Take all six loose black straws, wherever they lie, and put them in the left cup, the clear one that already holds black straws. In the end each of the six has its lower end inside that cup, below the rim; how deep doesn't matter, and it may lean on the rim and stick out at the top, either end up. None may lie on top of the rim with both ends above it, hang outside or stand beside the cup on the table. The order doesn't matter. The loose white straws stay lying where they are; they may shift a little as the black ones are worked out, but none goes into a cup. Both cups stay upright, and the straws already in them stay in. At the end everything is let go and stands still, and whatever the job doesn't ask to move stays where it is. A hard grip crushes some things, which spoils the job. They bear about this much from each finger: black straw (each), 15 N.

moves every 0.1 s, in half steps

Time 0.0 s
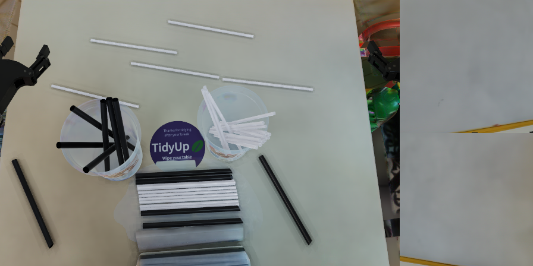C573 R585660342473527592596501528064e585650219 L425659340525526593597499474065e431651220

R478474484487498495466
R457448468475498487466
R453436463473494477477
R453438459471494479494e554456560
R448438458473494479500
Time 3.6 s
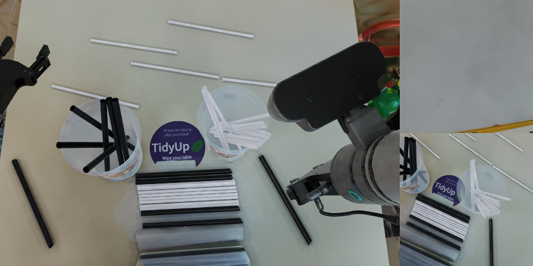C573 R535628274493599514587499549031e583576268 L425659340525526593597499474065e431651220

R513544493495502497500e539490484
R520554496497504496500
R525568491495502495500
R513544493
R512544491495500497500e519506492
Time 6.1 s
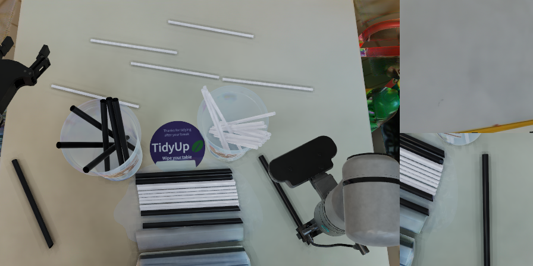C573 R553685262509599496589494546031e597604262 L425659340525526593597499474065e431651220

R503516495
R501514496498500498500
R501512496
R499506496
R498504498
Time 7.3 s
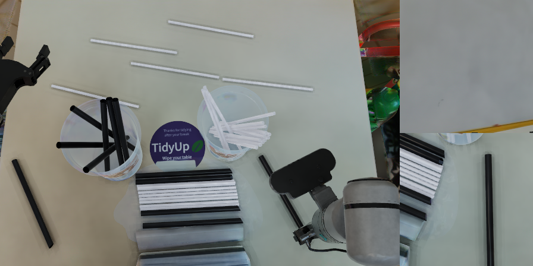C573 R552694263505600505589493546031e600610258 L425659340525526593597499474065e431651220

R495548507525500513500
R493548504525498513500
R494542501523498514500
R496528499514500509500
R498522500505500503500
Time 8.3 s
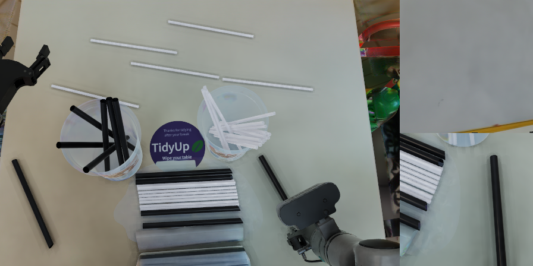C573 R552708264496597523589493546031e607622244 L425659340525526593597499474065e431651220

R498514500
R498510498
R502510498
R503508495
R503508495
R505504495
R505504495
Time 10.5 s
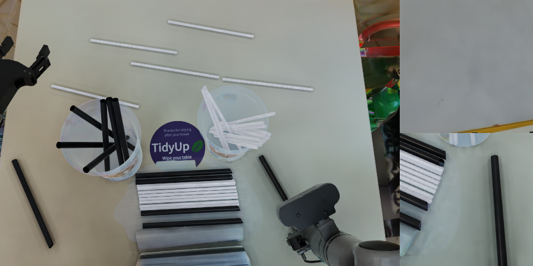C573 R551709264496597523589493546025e607623244 L425659340525526593597499474065e431651220

R500502500500502500494
R500500500500500500494
R500500500500500500494
R500500500500500500494
R502500500500500500494
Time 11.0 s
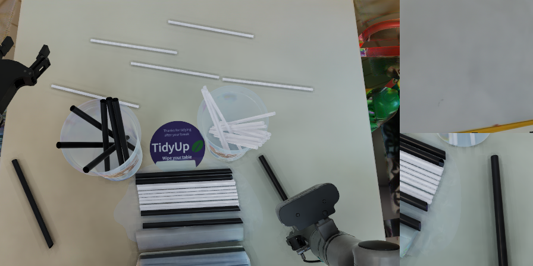C573 R551709264496597523589493545015e607623244 L425659340525526593597499474065e431651220

R502500500500500500494
R502500500500500500495
hold
hold
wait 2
R500486500
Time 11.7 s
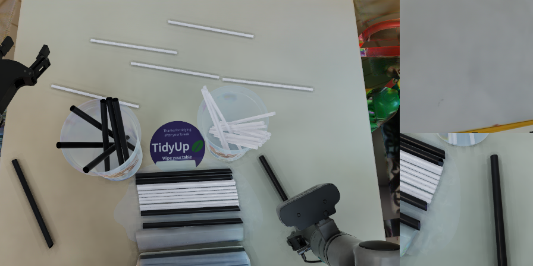C573 R551708264496597523589493545011e607623244 L425659340525526593597499474065e431651220

R500472500
R498464511500512500500
R499464516500524500500
R492462528500526500500
R488460539500526500500
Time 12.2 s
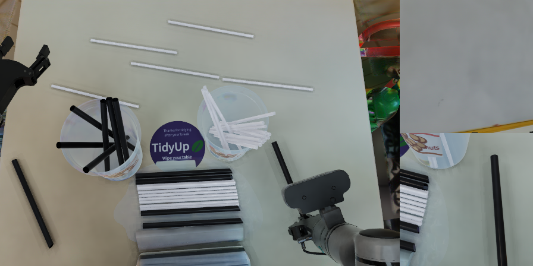C573 R551699268500597523595493529011e604621248 L425659340525526593597499474065e431651220

R490476529500514500500
R495494507e492508502
Re497512495
hold
hold
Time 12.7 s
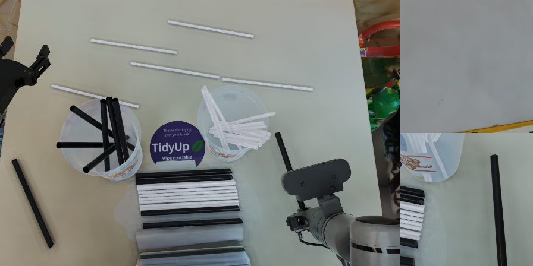C573 R551697270501597523596493526011e603621250 L425659340525526593597499474065e431651220

hold
R496494529502508508500
R496488560501516514500
R503486571499520515500
R503492544498512511500
R503486542498512511500
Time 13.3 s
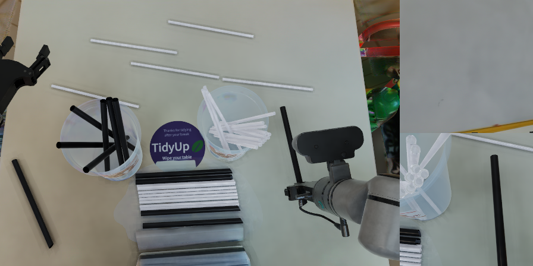C573 R549695283492597523599504515011e606618249 L425659340525526593597499474065e431651220

R503478554497516515500
R502472567499518515500
R503482542498512511500e500500500
R497462552497516515500e499492504
R493442565493526524500
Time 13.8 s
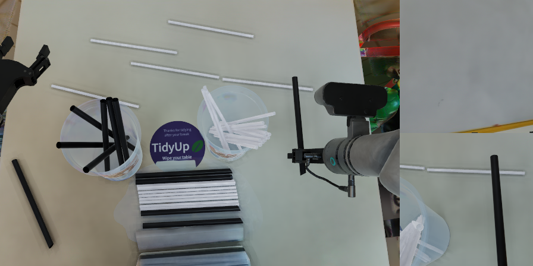C573 R549686298482596523598519499011e606615250 L425659340525526593597499474065e431651220

R486416570495528526500
R481408553491526524500
R463404538491524526500
R451404529491526526500
R437414519489524525500
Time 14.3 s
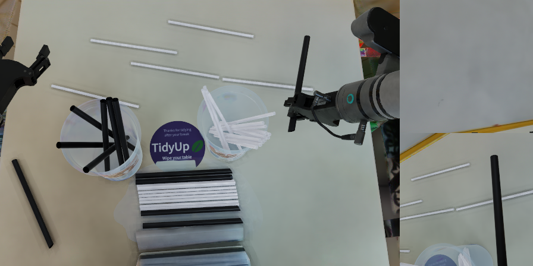C573 R540663310465591522587540472010e603606257 L425659340525526593597499474065e431651220

R426418516489524525500
R415426506487522525500
R408432501485520526500
R403438496485520526500
R400440492485520526500
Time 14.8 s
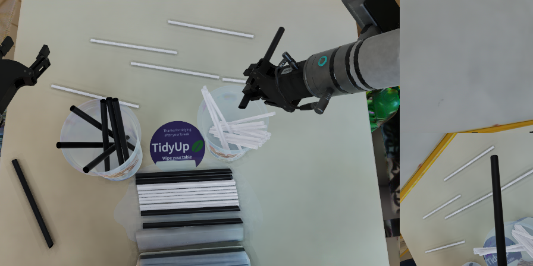C573 R517645311449584520566553447010e594601264 L425659340525526593597499474065e431651220

R414452491486516521500e454502522
R427462491487512517500e459504519
R432472490487512515500
R456480495494506509500
R458480495494506509500
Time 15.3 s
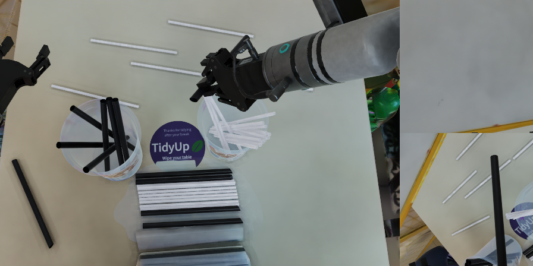C573 R501636310440578518552555434010e585601268 L425659340525526593597499474065e431651220

R443474493489512515500
R430468490487512517500
R458482495492506510500
R456482495494506509500
R441476492488512513500
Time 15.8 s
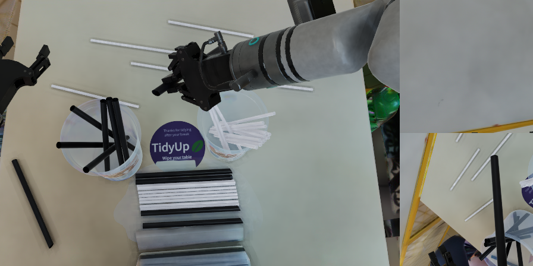C573 R488630308433572517537553424010e579601270 L425659340525526593597499474065e431651220

R430470488487510515500
R458482493492504510500
R456484493492506510500
R441480492486510513500
R430474486485508515500
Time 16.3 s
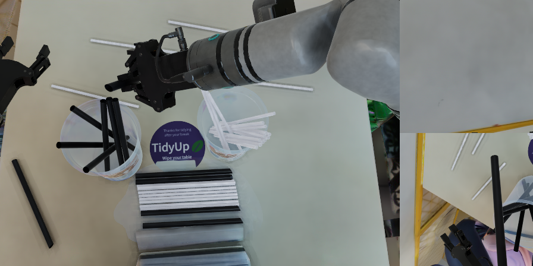C573 R475625307427567516526548416010e572600272 L425659340525526593597499474065e431651220

R455484491490506510500
R455486491492504510500
R441482492486508513500
R430476486483510516500
R455486491490504510500
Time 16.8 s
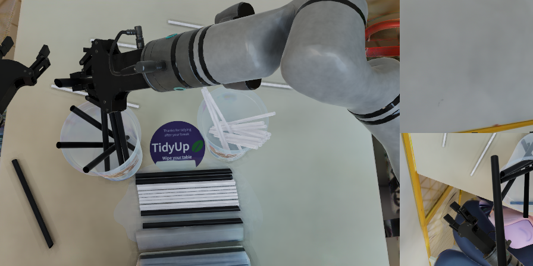C573 R460620304421559514513539409010e563601272 L425659340525526593597499474065e431651220

R455488491490504510500
R441486490482508514500
R431484484483506516500
R440490488482508514500
R451492490484506512500
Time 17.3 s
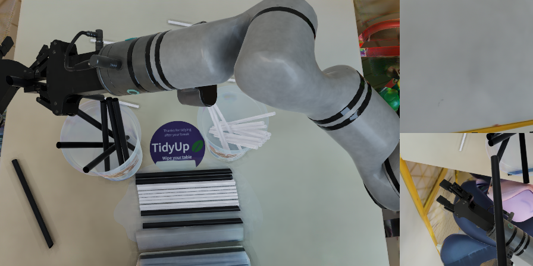C573 R446617303415551511502525403010e555603271 L425659340525526593597499474065e431651220

R459496490488504511500
R467496491489504508500e476516493
R478498494493502506500
R482502494491502506500
R483504495489504508500
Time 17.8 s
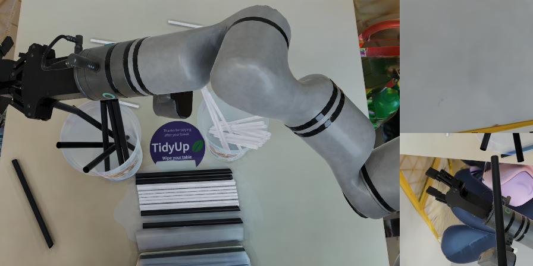C573 R439616301412546510498518402010e550605270 L425659340525526593597499474065e431651220

R485504497491504508500
R487504499491502506500
R485502497491502506500
R485502495489502506500
R489502496493502506500
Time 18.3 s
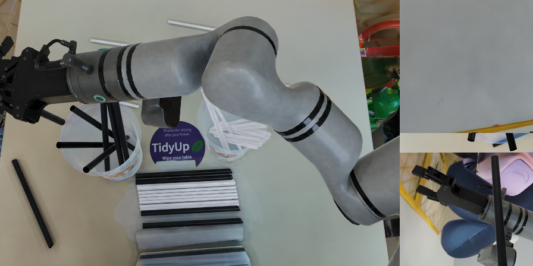C573 R435617301409541509494508401010e549608268 L425659340525526593597499474065e431651220

R496500499
Re507496503
hold
hold
hold
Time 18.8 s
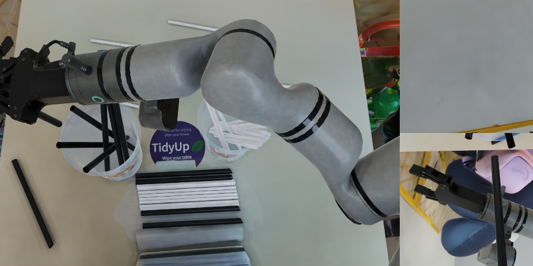C573 R435617301409541509494507400010e549608269 L425659340525526593597499474065e431651220

hold
hold
hold
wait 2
R506530501
R511560504
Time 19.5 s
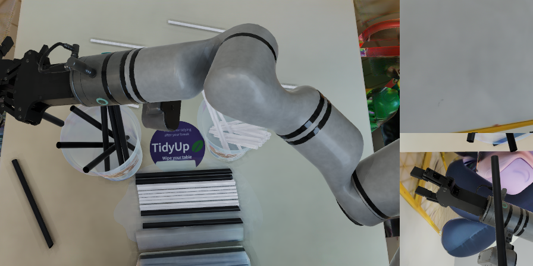C573 R435618301409540509494508401010e550610268 L425659340525526593597499474065e431651220

R509554502
R508548500
R511560502
R515576503
R506544501e516514497
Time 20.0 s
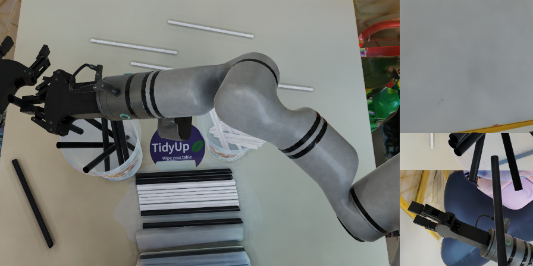C573 R439635301409541509494508401010e553620265 L425659340525526593597499474065e431651220

R506544501e518510498
R514554507
R518574508
R506544499
R506542499
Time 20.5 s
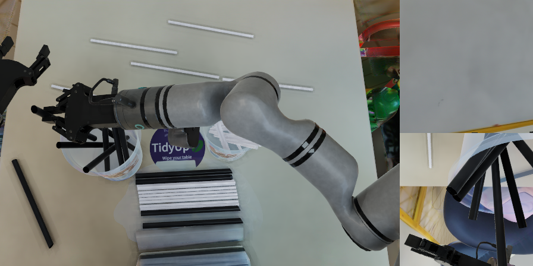C573 R441647303409541509494508401010e556625263 L425659340525526593597499474065e431651220

R508558500e508516490
R510558500e511512494
R511544504
R512546508
R504532501496500501514
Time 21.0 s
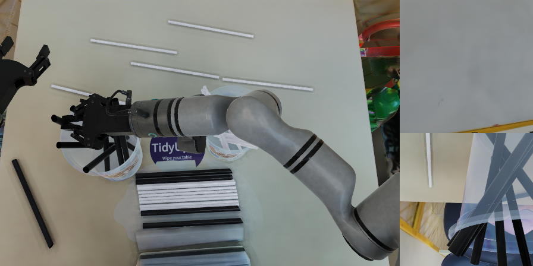C573 R444661304409541509494508401012e557629260 L425659340525526593597499474065e431651220

R497508496496500501514
R497498496500500500510
R497498496
hold
hold
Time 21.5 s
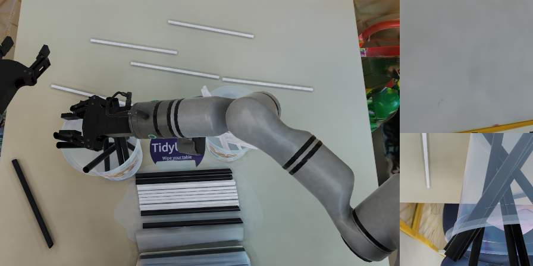C573 R444661303409541509494508400024e557629260 L425659340525526593597499474065e431651220

hold
R502474498
R505444497
R510424488
R514422479e545460527
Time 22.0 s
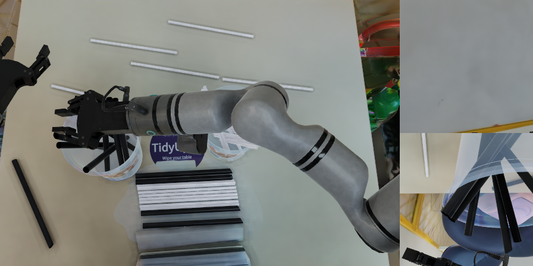C573 R445651302409541509493506400024e560626262 L425659340525526593597499474065e431651220

R516432458504498499495e550466522
R518440447504500499495
R511472467504500499495
R505494497504500499495
R503502504
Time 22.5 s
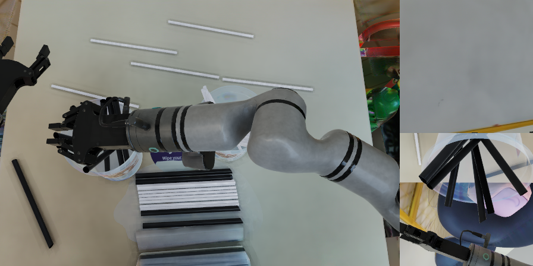C573 R447640293409541509494508400017e568621265 L425659340525526593597499474065e431651220

hold
hold
hold
R500500498e500500500
R501504496506496499500e500500500
R500506492511492496500e500498502
